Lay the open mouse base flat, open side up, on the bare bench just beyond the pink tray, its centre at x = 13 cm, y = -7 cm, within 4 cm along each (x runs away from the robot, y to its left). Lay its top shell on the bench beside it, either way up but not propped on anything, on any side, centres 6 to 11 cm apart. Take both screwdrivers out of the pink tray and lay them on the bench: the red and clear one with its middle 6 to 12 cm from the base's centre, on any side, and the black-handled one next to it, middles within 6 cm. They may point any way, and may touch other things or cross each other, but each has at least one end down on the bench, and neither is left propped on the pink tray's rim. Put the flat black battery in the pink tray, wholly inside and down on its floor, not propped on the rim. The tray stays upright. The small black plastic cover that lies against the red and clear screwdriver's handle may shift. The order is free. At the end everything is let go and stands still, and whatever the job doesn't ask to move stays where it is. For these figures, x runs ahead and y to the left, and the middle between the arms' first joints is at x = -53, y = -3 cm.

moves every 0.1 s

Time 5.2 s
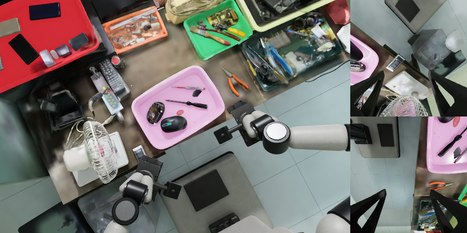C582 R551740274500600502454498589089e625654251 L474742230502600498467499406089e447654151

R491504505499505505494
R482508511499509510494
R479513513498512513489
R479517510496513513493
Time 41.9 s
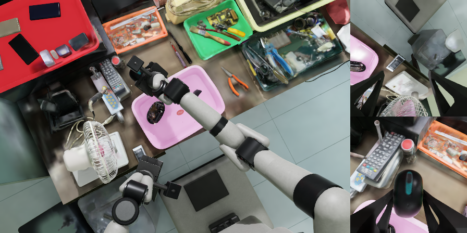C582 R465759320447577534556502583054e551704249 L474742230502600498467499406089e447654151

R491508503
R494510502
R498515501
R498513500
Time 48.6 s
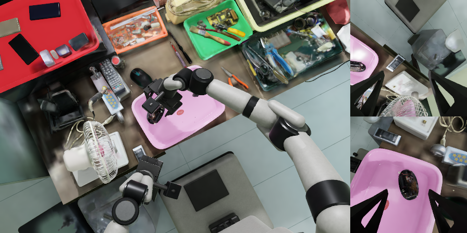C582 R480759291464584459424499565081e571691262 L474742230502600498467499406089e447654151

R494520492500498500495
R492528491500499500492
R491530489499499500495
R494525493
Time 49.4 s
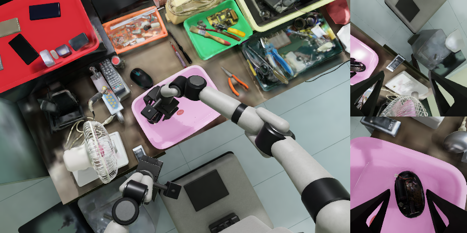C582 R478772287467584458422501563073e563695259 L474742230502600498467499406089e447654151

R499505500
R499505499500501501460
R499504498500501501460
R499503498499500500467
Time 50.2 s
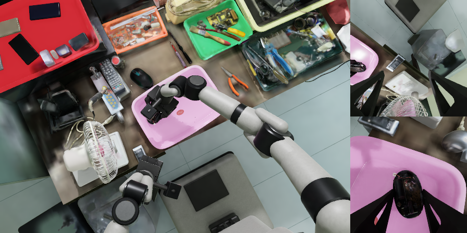C582 R477773287466584458422500563057e563695259 L474742230502600498467499406089e447654151

R500485499
R500474501
R502468504
R502471505
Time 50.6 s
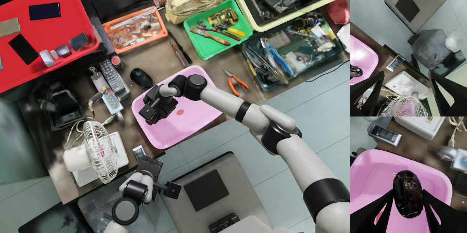C582 R476764286465584458422499563057e567693261 L474742230502600498467499406089e447654151

R502477504
R503489502
R502495501
R501498501
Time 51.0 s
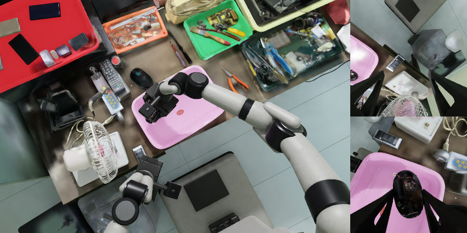C582 R477760287465584458422499563057e569691262 L474742230502600498467499406089e447654151

R500498500
R500498500
R500498501
R500498501
hold
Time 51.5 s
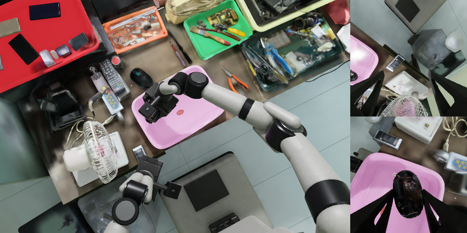C582 R477760287465584458422499563057e570691262 L474742230502600498467499406089e447654151

hold
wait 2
R500499507500509500490
R500499514500517501490
R502501518501520502490
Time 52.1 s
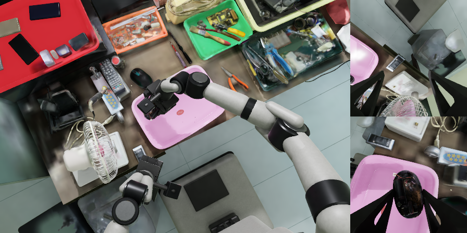C582 R477758291459584464433499574057e572691262 L474742230502600498467499406089e447654151

R503503517500520501490
R503504517500520501490
R501502517500520502490
R501501518500520502490
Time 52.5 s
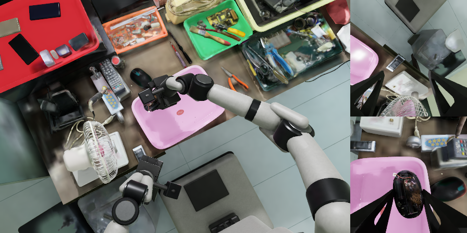C582 R477759297450583476456499590057e576693262 L474742230502600498467499406089e447654151

R502502518501520501490
R501502517501520501490
R500501517500520502490
R500501517500520502490
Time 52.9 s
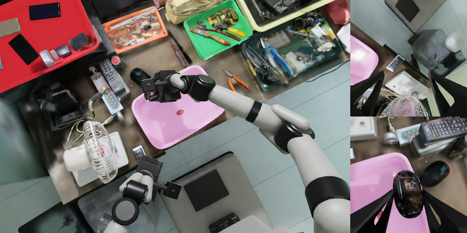C582 R479759306444583492483498599057e577697261 L474742230502600498467499406089e447654151

R500501515500520502490
R497500513500520503490
R496499514500520502490
R497501514500520502490
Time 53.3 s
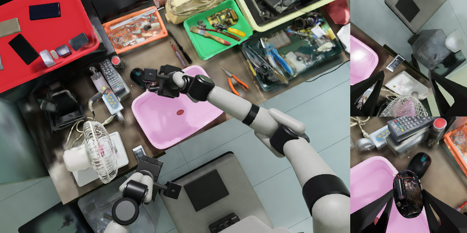C582 R480759313443582509512498599057e575701258 L474742230502600498467499406089e447654151

R496500513500519502490
R498500513500519502490
R498500513500520502490
R498501514500520502490
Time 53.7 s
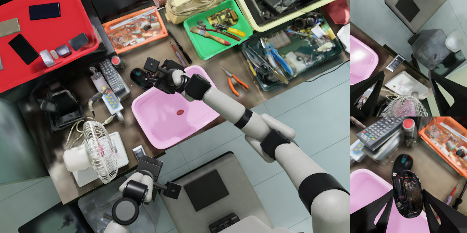C582 R480758320446580525539497592057e569706255 L474742230502600498467499406089e447654151

R497502513500520502490
R498503513499520502490
R499504512499520501490
R499505511500520501490
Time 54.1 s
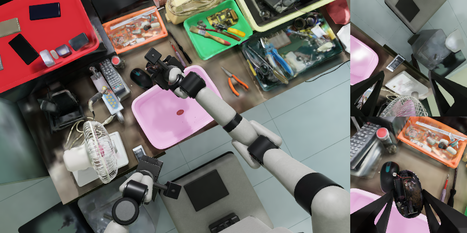C582 R480758327453579539564500577057e560709250 L474742230502600498467499406089e447654151

R499505510500520501490
R499508509500517501490
R498510509501514501490
R498514506501508500490
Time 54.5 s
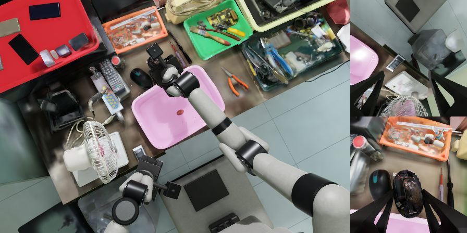C582 R480761331461579548579501561057e551708247 L474742230502600498467499406089e447654151

R499517503
R501515503
R501508506
R498505503e492498497
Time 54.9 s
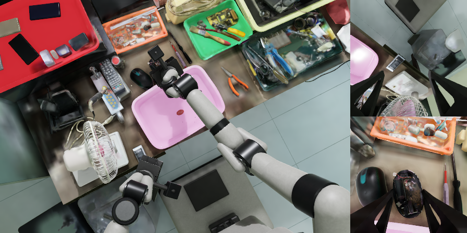C582 R481768332464579549580500560057e549707247 L474742230502600498467499406089e447654151

R498505502e492499495
R496505499
R497507498
R500508499
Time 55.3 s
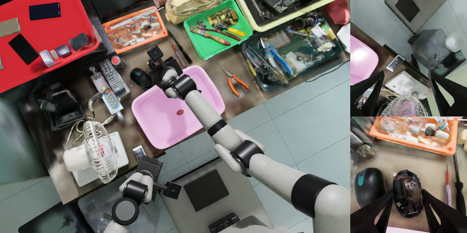C582 R481769332463579549580500560057e548706246 L474742230502600498467499406089e447654151

R500507500
R499503501
R498500501
R498499502
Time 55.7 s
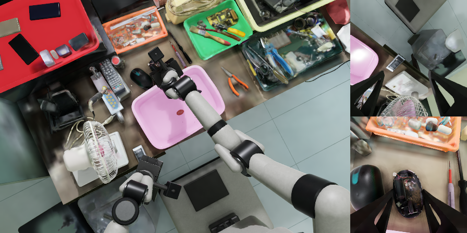C582 R481771332463579549580500560057e547706246 L474742230502600498467499406089e447654151

R499500501501500500514
R499500501501500500509
R499499501501500500508
hold
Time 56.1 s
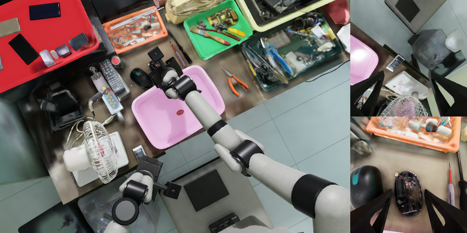C582 R481771332463579549580500560066e547705247 L474742230502600498467499406089e447654151

hold
hold
hold
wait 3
R502489497 L498507504502507502494
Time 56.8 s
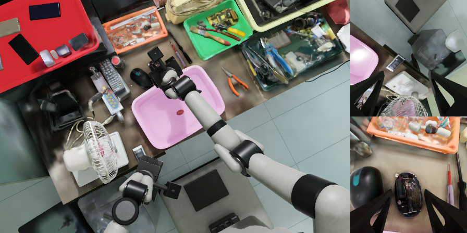C582 R481770332463579550580500560066e548706246 L474742230502600498465499406088e447654152

R504478495 L495514508504514505494
R507471491499497500500 L495519511506517505491
R515472491498496499500 L496519512506517505494
R514486494498497498500 L498512508503511503500e500503508
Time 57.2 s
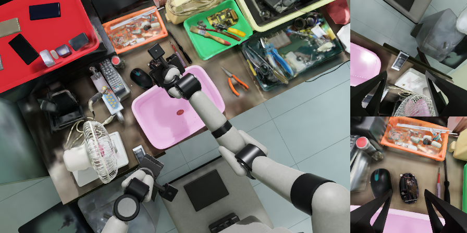C582 R483757330461578549578500562066e553712244 L472748233495600505447501415078e447658154

R518490495499496498505 L499512508503512503494e500502509
R522488492498493499505 L496512513506516505494
R531486496499493499506 L493515516508518506491
R535492497499493498500 L495518512506518505494
